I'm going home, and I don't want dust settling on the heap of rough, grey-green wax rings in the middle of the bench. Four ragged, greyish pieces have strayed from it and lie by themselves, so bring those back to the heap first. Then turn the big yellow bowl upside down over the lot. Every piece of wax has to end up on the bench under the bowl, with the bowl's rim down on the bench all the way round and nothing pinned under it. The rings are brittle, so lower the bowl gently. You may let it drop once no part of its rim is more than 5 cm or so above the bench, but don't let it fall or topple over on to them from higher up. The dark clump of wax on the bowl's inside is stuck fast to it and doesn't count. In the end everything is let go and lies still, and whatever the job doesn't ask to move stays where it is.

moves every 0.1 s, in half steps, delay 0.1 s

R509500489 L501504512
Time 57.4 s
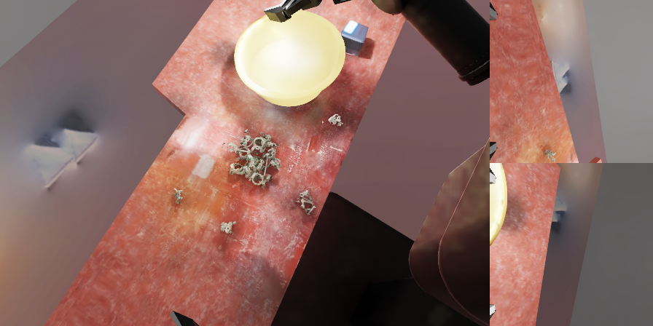C568 R513644405425558531535496594107e610610323 L457646239447558562576501565107e560585174

R518502477499500498500 L504506522499502498500
R531504458496500495490e551488488 L505510538495504496491e465500479
R542504445497500492490e565482485 L504510546495504496492e455502476
R542504442499496491492 L508510549498506497493
R541506441495496494489 L509512550496506495490
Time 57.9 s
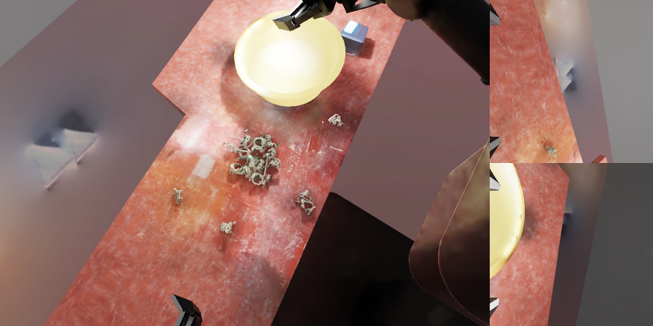C568 R520645396427561529534496594097e619607320 L459649247449561561577501563099e555586172

R542504439496498495492 L506514552495506496492
R546506437496500495494e563472471 L504510559496506498493
R532504459e552474494 L504506539e470514500
R534506458497498492492 L503506542496504498491e467516502
R538504447497498492492 L506514550495504496491
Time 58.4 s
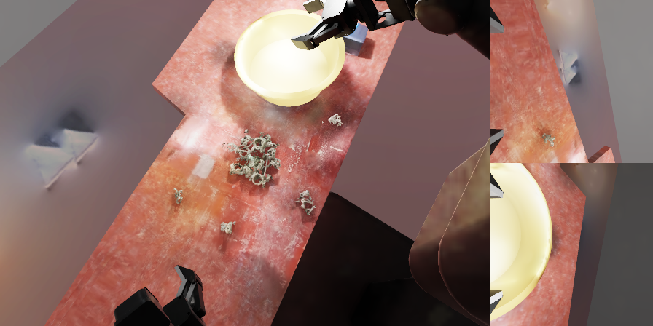C568 R529645383429565527533497594087e631602313 L460653257453566559579502561089e548591174

R543504437497498492494 L507512564495506496493
R528504457e543470488 L505506541
R530504456498498497491e546466491 L502504540499504498491
R540502449498498494491 L504512546495504496492
R547506436495498494494 L506516560495504496494
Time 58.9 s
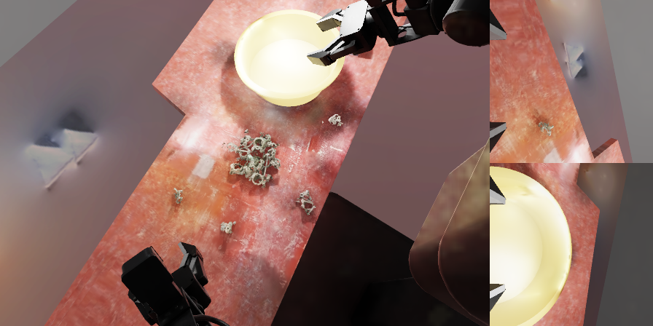C568 R538646371432569525532497595074e641595308 L462656269458570558581501558077e541597179

R528504457 L503508542
R531506458496500495492e537462493 L505510541498504497491
R537504449498500494492e546450491 L505516548494504495491
R546508434496498491494 L506514562495506496493
R541524438494498492493 L505516568495506496490
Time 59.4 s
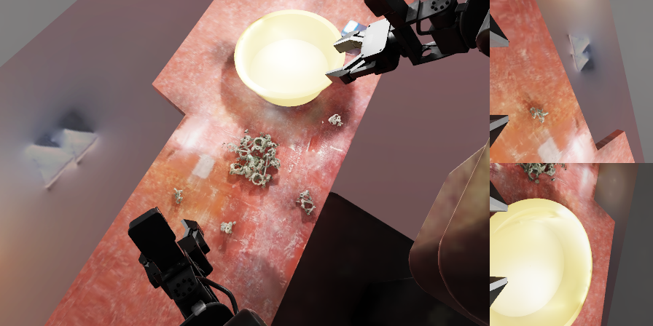C568 R547647359435573523532498595066e650585303 L463659280462573556583501555067e535604187

R539538445494498492495 L507520567494506495491
R531542455495498494500e525466504 L505514558495504496493
R526550464495498494500e519480516 L504514549496504498492
R520558470497498492500 L503518545496504498494e468512534
R518558474497500492500 L503520538496502498495e468510528
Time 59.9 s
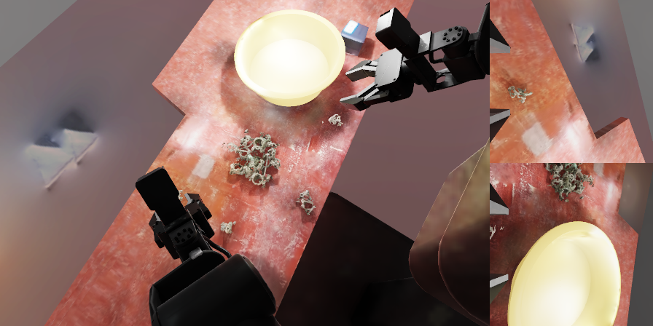C568 R553658349439577520531499595061e655579302 L465664294467577554585500552055e528609198

R509538481 L500512524
R503530490e501504519 L502512516499502498500
R501530494499500498500e501506522 L502514516
R504530495 L501514514499502498500
R499522496 L501510512
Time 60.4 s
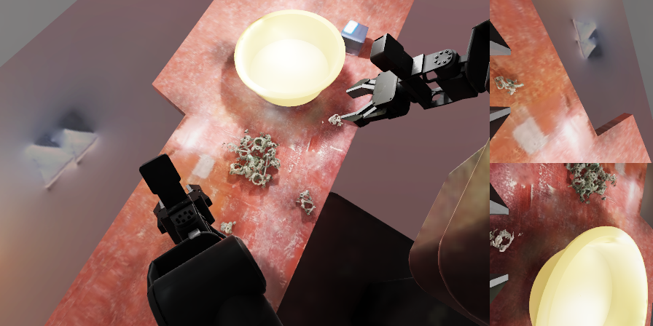C568 R555666346441578519531500595061e654580304 L465667298468578553586500551053e524610202

R500518497 L501508509
R500516497499498498500 L501508509
R500512497 L500504507e483498500
R499510498 L499506506e480498497
R497512500e501502514 L497510502
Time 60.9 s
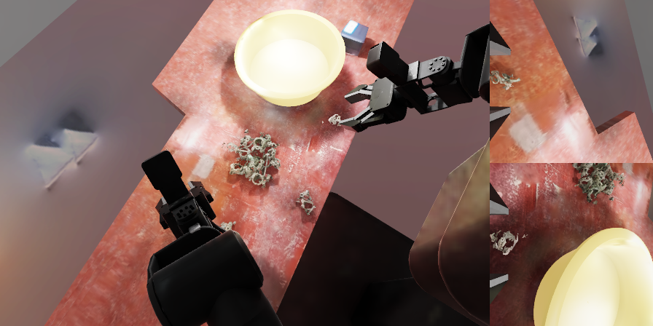C568 R555670345441579518530500595061e654581305 L465669300468578553586500551053e523611203

R497512502e500504517 L498512501
R498510501 L500508500
R500504500
R500502500
hold
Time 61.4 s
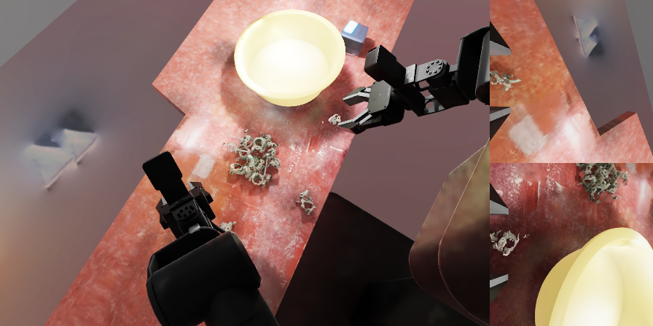C568 R555671345441579518530500595061e653582307 L465670300468579553586500551053e521610203

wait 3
R491510501 L495510506
R482522503 L492520513
R478528504 L490524517
R475528503 L491524519
R484516502500498500460 L494514512499500498460
R494504502500498500460 L500504507499500498460
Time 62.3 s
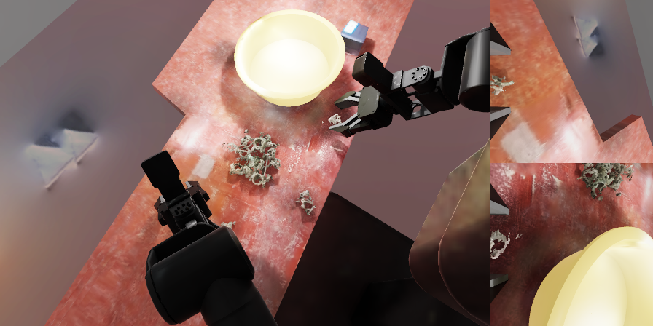C568 R550677346441579518529500596051e650586308 L462676302468579553586501551044e520611205

R500500500500500500460 L501498504500500500460
R500500500500500500468 L504500502500500500475
R502500499500500500479 L501500502500500500484
R502500499500500500482 L501500502502500499484e493498498
R502500499500500500482 L501500502502500499484
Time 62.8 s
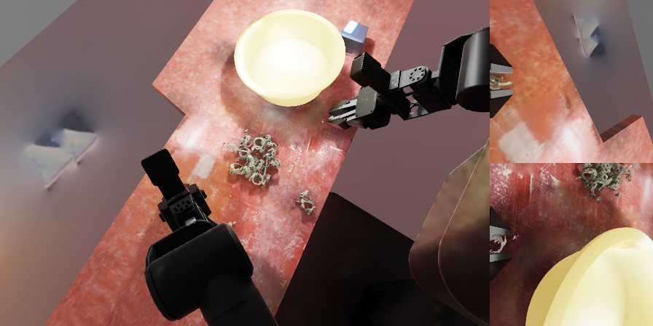C568 R550677346441579518529500596018e650586308 L463675303469579553586500551017e519611206

R502500499500500500482
R504482499 L500482497
R506464498 L504464495
R506450498 L502448493
R506446498 L503446490
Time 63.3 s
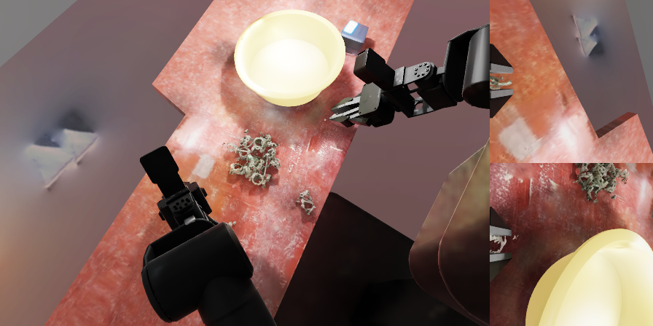C568 R551671346441579518529500596018e651585307 L463670302469579553586500551017e519611205

R504464499 L501466494
R501486502 L499488498
hold
hold
hold
R488500494500498500490 L510502507
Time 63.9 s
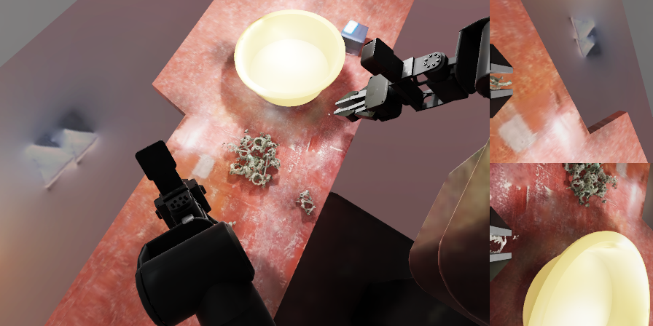C568 R552667346441579518529500596018e652583307 L463665302469579553586500551017e519611205

R475500486500494500490 L517502517499502498490
R451498474501490502490 L534504537499506498490
R436500467501488502490 L541502549500508500490
R433498465500486503490 L545502551502508499490
R434498467500486503490 L544504550500506500490
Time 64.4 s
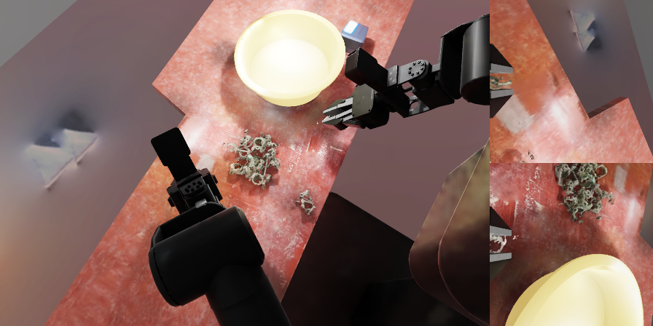C568 R542668339440579513521500598018e648588310 L471666310471579554588500547017e520612209

R433502465500486500490 L542504551501506502490
R430502462500486500490 L547504555502508499490e490502527
R451498476500490503490 L529502536e483500515
R459504481500492503490 L523506528
R460514479500492500490 L524514522501504502490
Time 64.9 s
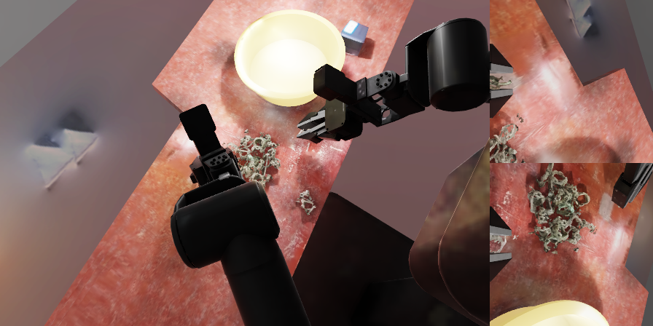C568 R529669332439579507511500599018e640596315 L479668319473579555590500544017e520613215

R456512477500492500490 L532514526
R467508485 L520510520
R477512489 L514510512e484498502
R485518493 L509514506e479498495
R486518495 L506518501
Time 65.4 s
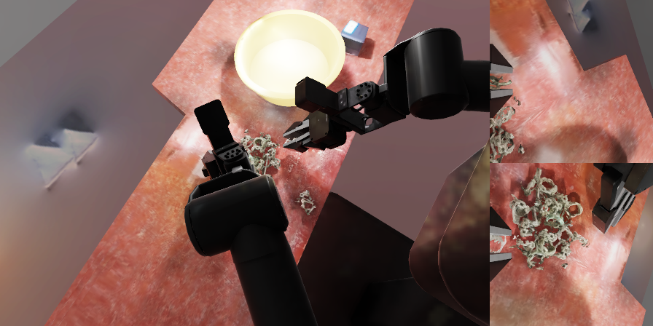C568 R522672329439579504508501600018e634600316 L484672323474579555590500543017e520613216

R488514497 L508514504
R489512495 L507510502
R490510497 L507508502
R492508499501498502514 L507508502500502500514e483498497
R492508499501498502514 L508510501500502500514e482496496
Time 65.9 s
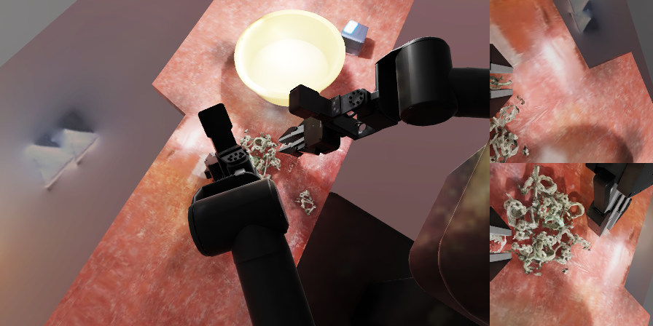C568 R520675328439579504508500600019e632602316 L486674323474579556590500543017e518613216

R493512498500500500512 L503510500498500501512
R496508498 L504506502
Re499500508 L504500505
Re500500510
hold
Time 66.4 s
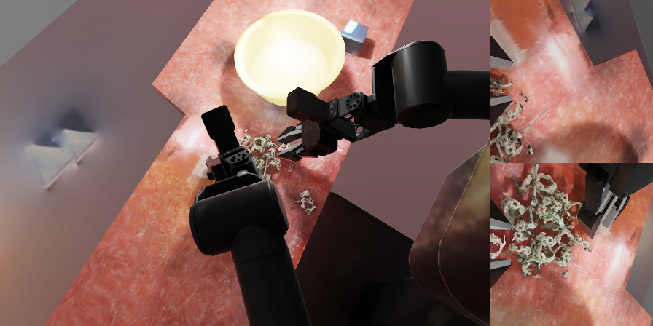C568 R520676328439579504508500600031e631602316 L486676323474579555590501543029e517612216

hold
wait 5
R503490500 L502490496
R506480501 L502480493
R514462495500498500500 L505460479
R520450490 L506448464
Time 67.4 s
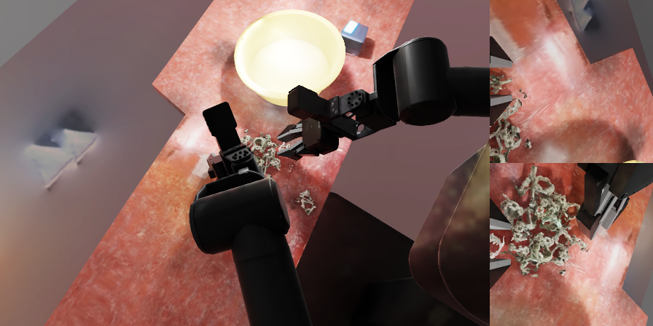C568 R520673327439579504507500600031e633601318 L487672322474579555591500542029e517612213

R523456471500490500512 L506458446503502500510e496490441
R524472455500484500512 L505476432503502500510e496484426
R523484454500484500509 L504490430498502501507
R524490448498484501518 L507492435500502500512
R525494440497480500516 L507496428500502500510
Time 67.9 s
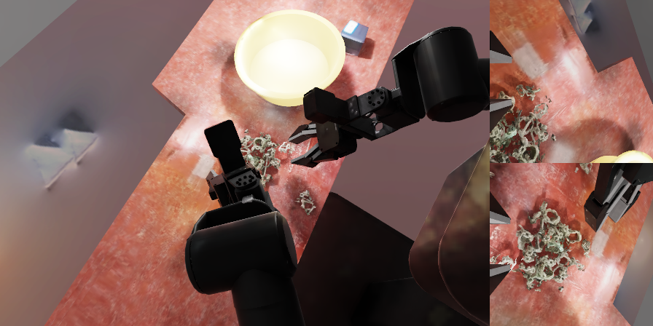C568 R526666319438578498496500600048e638597320 L489665308475579556591500541041e517609199

R528498433499478498511 L507500421499502498507
R515498457500486500500 L505500449
R517500455500486500514 L505500449500500500510
R519500454500484500513 L506498444501502502510
R521500450497484500510 L507502438498502501507
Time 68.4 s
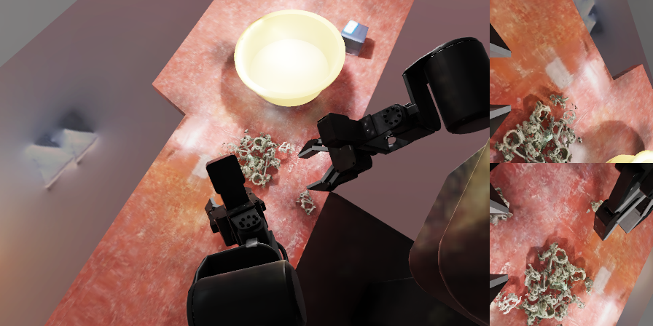C568 R531666306439579489481500598069e641594324 L490665293476579557592500539054e518602185

R515498459497488500500 L504500450
R509506469500490500506 L503508463500502500505
R505512476500492500505 L503514470500502500505
R505514484 L502516476
R503512488500496500500 L501514482
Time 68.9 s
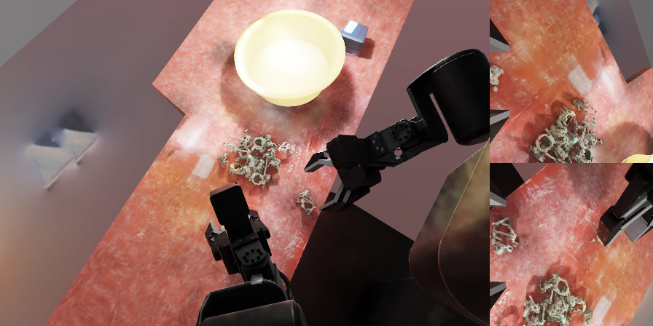C568 R533668299441579484474500596076e642594325 L491667284476579557592500538060e518597177

R503510490 L499510486
R502506493 L499506488
R500508497 L499508491
R499510498 L498512497
R497510500 L499514498
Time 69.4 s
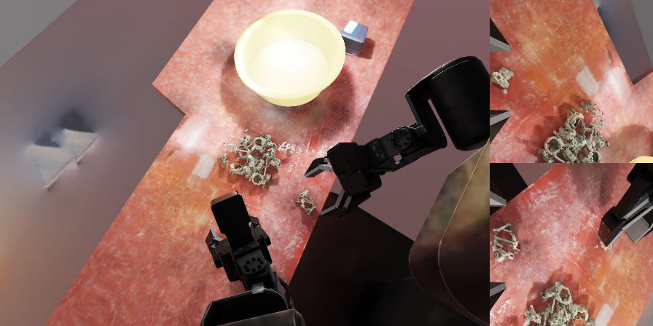C568 R533670298441579483472500596076e641594325 L491669282476579556592501539060e518596175

R497508500 L501510502
R498504501 L500504503
hold
hold
hold
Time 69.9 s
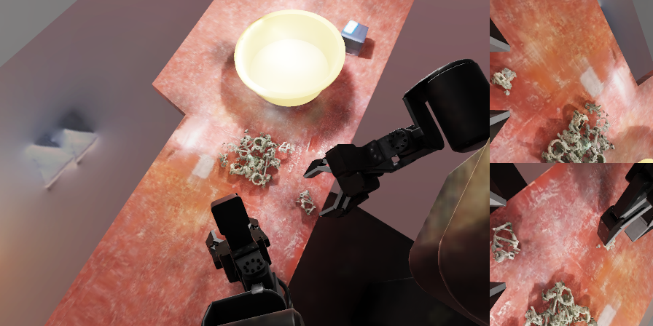C568 R533671298441579483473500596076e640595325 L491670282476579556592501538060e518596176

R492512496 L496510508
R483522493 L492522513
R479528491500498500500 L492526516
R477526492 L492526516
R486516495500498500460 L495516511500500500460
R495504496500500500460 L498506504500500500460
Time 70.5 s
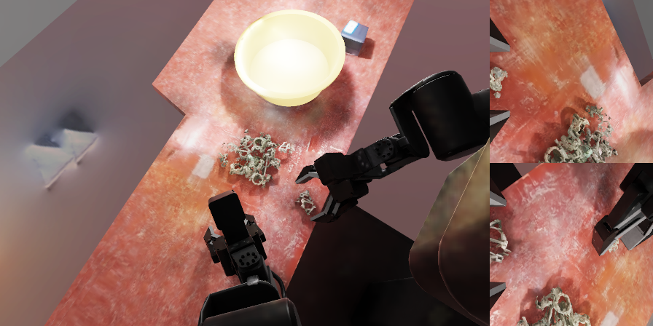C568 R529677296441579483472500596067e637598324 L489676286476579556592500538051e518599179

R500500500500500500460 L498500501500500500460
R500500500500500500460 L500500500500500500468
R502500499499500498464 L500500500500500500480
R502500499499500498478 L500500500500500500482
R502502499500500500481 L500500500500500500482
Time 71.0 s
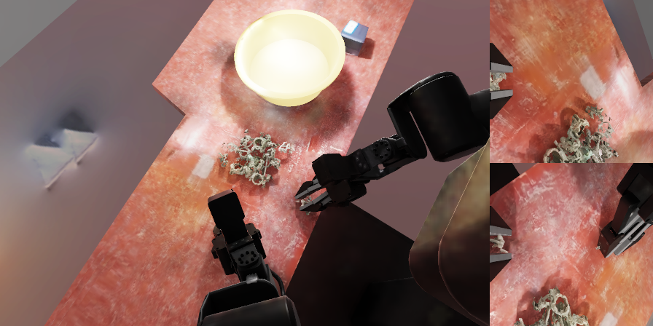C568 R529676296441579482472500596019e636598324 L489676286476579557592500538018e518599180

R502502499500500500481 L500500500500500500482
R503502500500500500481
R506484501 L500482497
R507466502 L502464493
R504446502 L501448492
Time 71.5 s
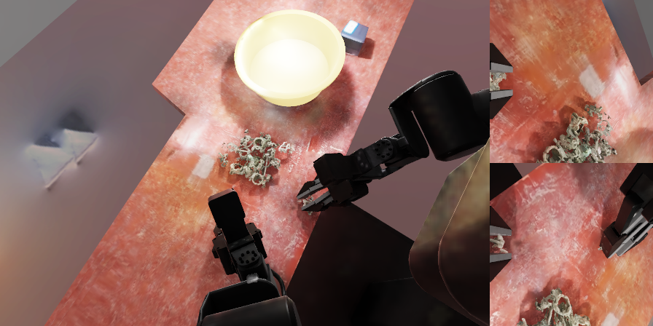C568 R530674296441579483472500596019e637597324 L489672286476579557592500538018e518598179

R504442502 L500446490
R501462502 L498466494
R497484500 L498488497
R498496501
R497496500
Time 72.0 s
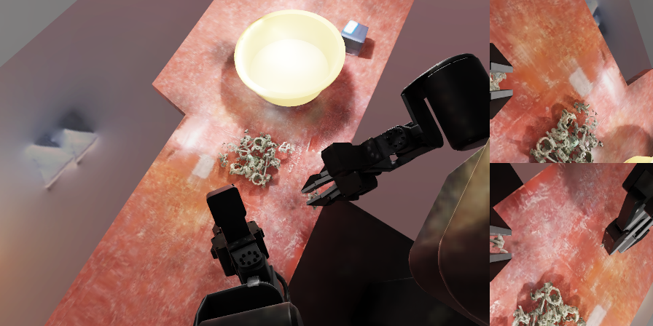C568 R530667296441579482472500596019e639596324 L490666284476579557592500538018e517597177

R497496500
R497496500
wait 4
R498500507500504500490 L501500509
R495502514500510500490 L501502519500504500490
R491504529500522500490 L504502539502508499490
R489506540499532498490 L503506552500510500490
R490508547499536498490 L505506565500510500490
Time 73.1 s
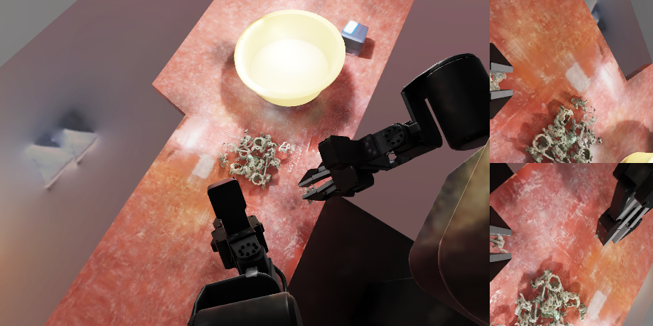C568 R528666302439578491485500599019e639596319 L490667290479579557594500535018e515600182

R489510550499538498490 L506508570502512499490
R488510551499540498490 L507512567503512500490
R488510551500540500490 L506516560501510502490
R494508529500524500490 L507510537500506500490
R494516522499516498490 L506514525
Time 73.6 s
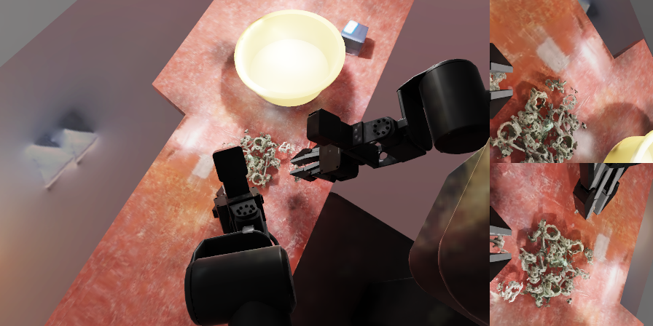C568 R525668313438578509515500599019e637597306 L492669304483579559596500527018e512605193

R489520525499518498490 L505522521500502500490
R489516523500514500490e484512502 L509516519
R491518511500506500490e488512521 L504510512
R491520509 L504510509
R490520503 L504510509
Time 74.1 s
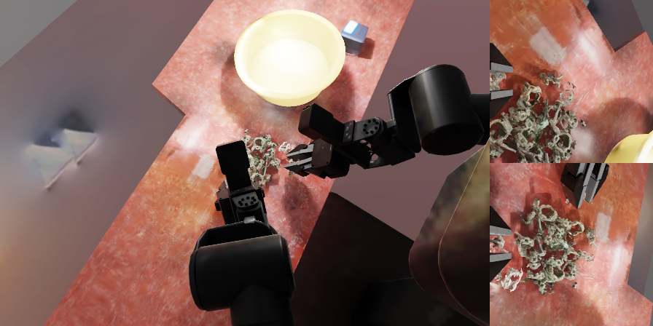C568 R523672317440579514524501597019e635599305 L492673306483579559596500527018e512607196

R491516501 L504508509
R491514501500502500490 L503504508
R494510502e494508522 L503504508
R496510501500500500514e494508529 L503504508500502500514
R495512504502498499514 L503506508502502499514
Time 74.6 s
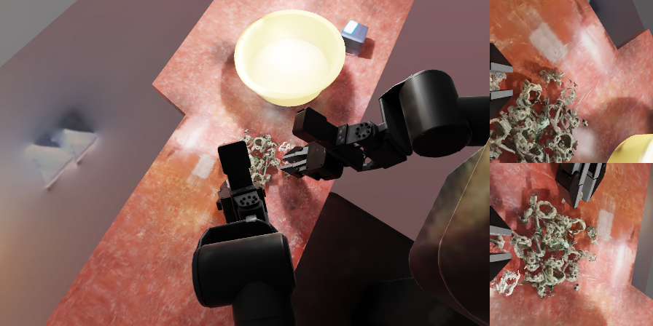C568 R521675317440579515525501597020e633601307 L493675307484579559596500526019e512607197

R494512502500500500512 L503506508502502499512
R496508501 L504504505
R497504500 L502500506
L501500504
L501500504
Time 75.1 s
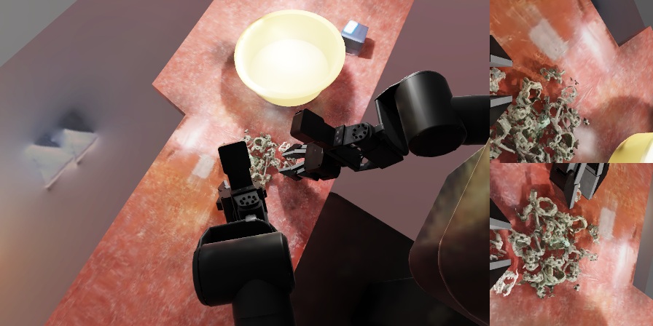C568 R521676318440578515525500597032e632601309 L493676307484579559597500526031e512607198

L502500503
hold
hold
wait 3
R503490498 L500494500
R506480498 L500490497
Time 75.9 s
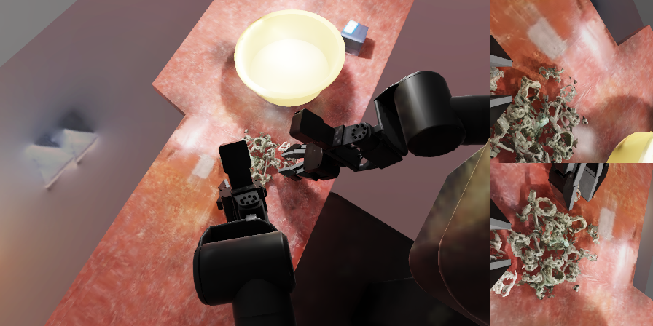C568 R521676318440579515525501597032e633601309 L494676308485579559597500525031e512607197

R514460502503500500500 L500486497
R524446505506498498500 L497488492
R527452517516494501500e534478530 L498480487
R530464528524490502500e538476542 L496472481
R536480533530486500500 L494468482
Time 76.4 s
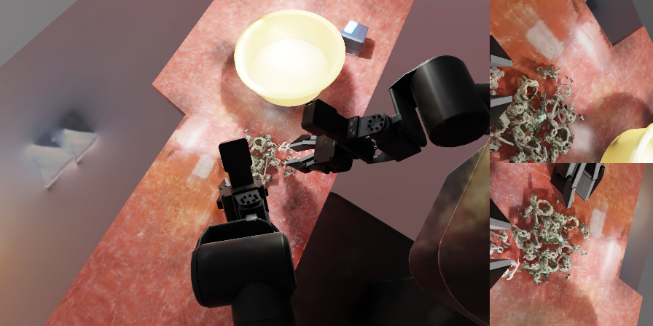C568 R526666321439577521521491597032e638597313 L494671306485579560597499525031e512606195

R533484535534486503500 L493470480501498502500
R535488539536484501500 L486474473502496503508
R536490536534484500500 L479478464501496502508
R537490537534486500500 L472478461503496500510
R537490537533486501500 L470478462504496502506
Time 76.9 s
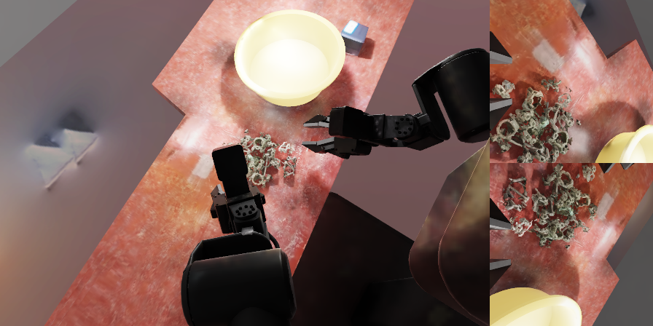C568 R533662331434567535510461591032e645590325 L490664300483577561596500527039e511603188

R539494536534484500500 L469482458504496502510
R537494537534484500500 L468484456506496501508
R536496533534484500500 L466486453504496502512
R535496534536484501500 L465486451504496502508
R535498531533484501500 L467486455504496502511
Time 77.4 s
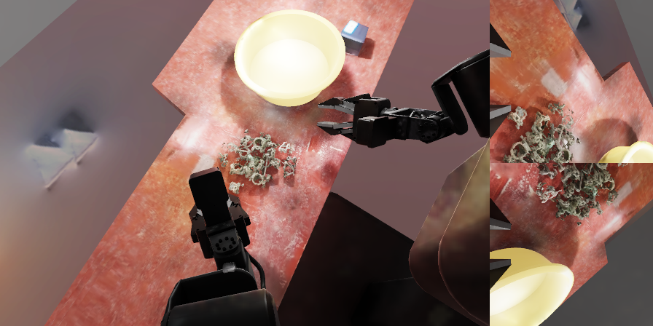C568 R541660342428552545499434575032e649583335 L482660291480574564595500530053e510596178

R535500534534486500500 L468488456503494500508e510472466
R532500534534486500500 L471488460503496500511e511474467
R532500531534486500500 L468486459504496502507
R534498532534484500500 L476490468502496503506
R534500532534484500500 L486494478
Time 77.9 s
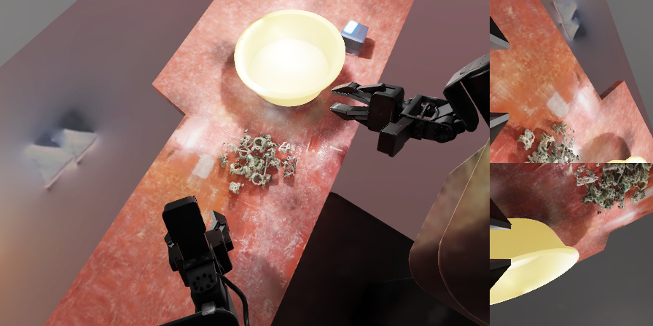C568 R549659351421537550492414551032e650578341 L474657281476571566594501534066e511589171

R532500534534484500500e502488513 L491496484
R531500532534486500500 L488494484502498499500
R533498535536486501500 L495496489
R531498536536486501500 L497500492
R527500534533486501500
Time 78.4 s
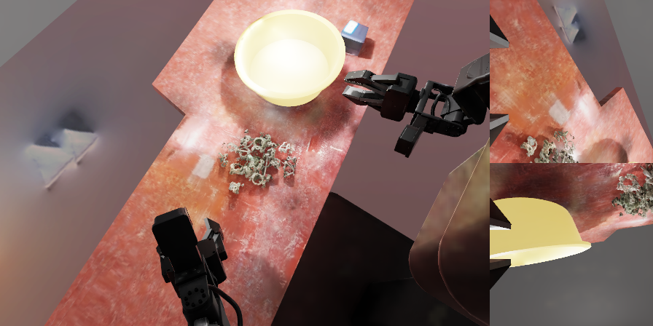C568 R556658359415520548489403520032e650576345 L473656279476571566594500535067e511587168

R522498531527488500500
R514500522520490500500
R501500519513494501500
R492500516510496500500
R491498514508496501500
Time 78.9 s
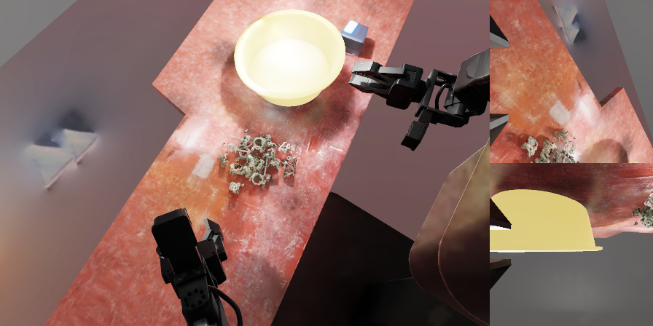C568 R559657365411512544488401502032e649576347 L472656279476571566594500535067e511587168

R491500511506498501500
R495500506
R492500503
R491500504
R488500507
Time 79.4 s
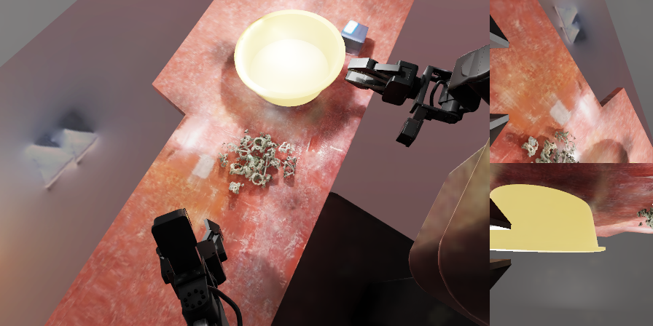C568 R557658367411511544488401500032e648577347 L472656279476571566594500535067e511587168

R491500504
R494500502
hold
hold
hold
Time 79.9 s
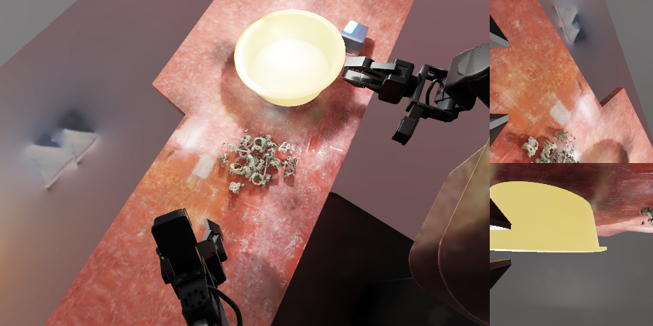C568 R556658368411510544488401500032e647578348 L472656279476571566594500535067e511587168

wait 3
R494500502
R489498505
R478498511498500501495
R471498514497500502495
R473496514498502504494
R481498511498502504500
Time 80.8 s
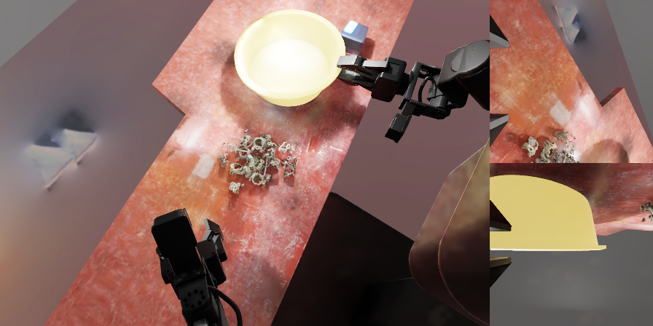C568 R551658370411510544489401502027e646579348 L472656279476571566594500535067e511587168

R490498507498500501473
R496498505500500500474
R500498503500500500485
R500498503500502500494
R500498503500502500494
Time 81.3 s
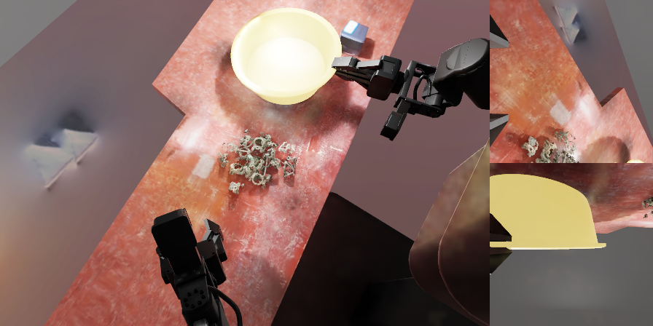C568 R550658370411510544490401502006e645579348 L472656279476571566594500535067e511587168

R500498503500500500494
R500488500
R500476500
R500460500494500509494
R500450500489502515494
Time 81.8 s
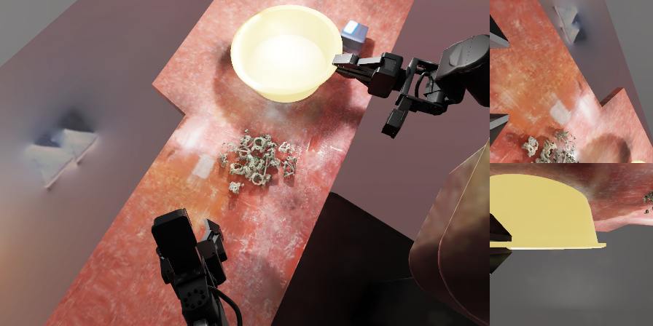C568 R550654371411509544492400504006e646577350 L472656279476571566594500535067e511587168

R499448498484500519494
R499450498480500524494
R500460500485500521494
R500470500491500514494
R499484498495500506494
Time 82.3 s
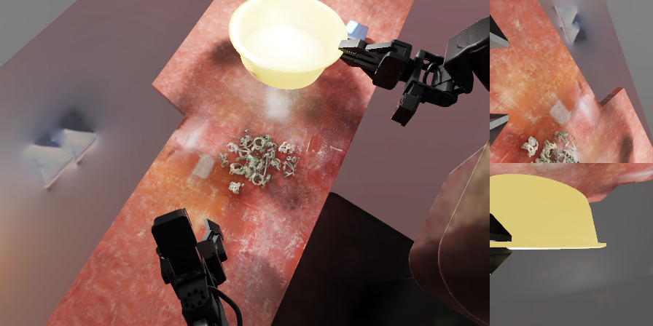C568 R550643371410500544508402518006e648572353 L472656279476571566594500535067e511587168

R499492498
hold
hold
hold
R498498501478500511494
R500498500458500521494
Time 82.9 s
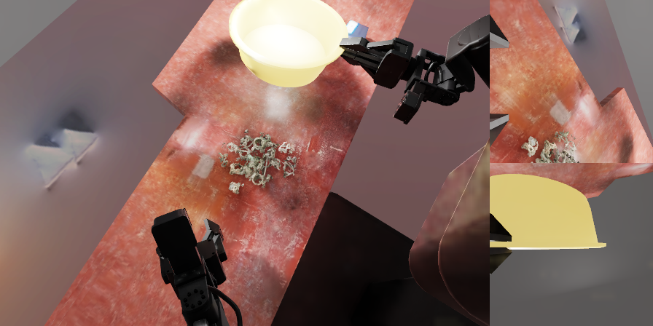C568 R549643370410501544512404525006e648572353 L472656279476571566594500535067e511587168

R501498504444500528494
R499498506433500534494
R500500507427500539494
R501504504422500539494
R501504504418502540494
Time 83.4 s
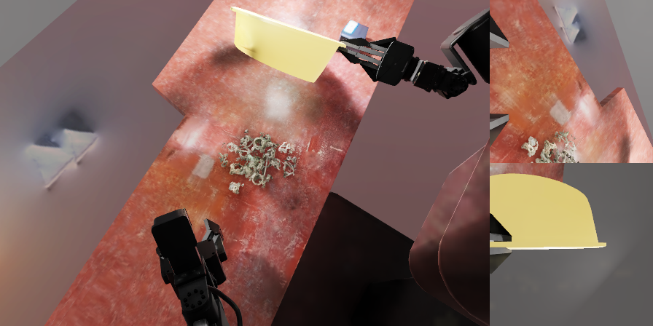C568 R549642370410500544536445575006e645575353 L472656279476571566594500535067e511587168

R500502503416502541494
R500502500417500543494
R500502497417500543494
R498504494419500542494
R496502488417498543494e493510498
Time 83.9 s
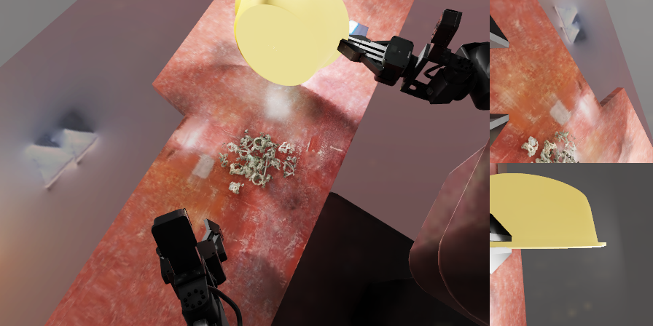C568 R550643372411501545544525586006e642583349 L472656279476571566594500535067e511587168

R495498486414498545494e507494500
R499494488408498547494
R502496489410498546494
R502492489414500545494e526464508
R494494475439498532494e519480499
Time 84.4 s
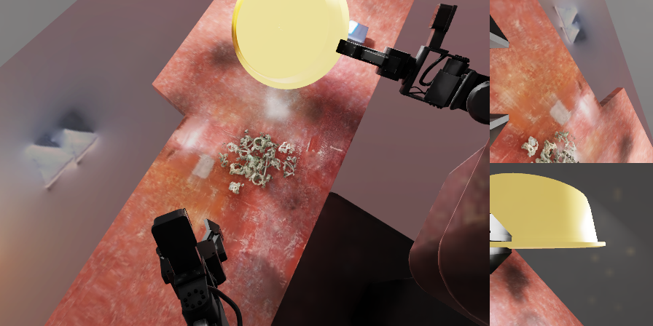C568 R549644370410502544526582551006e642582350 L472656279476571566594500535067e511587168

R489500464470494517494
R486522451485490506494
R484532440486490505494
R481534437484488505494
R479532436484486505494
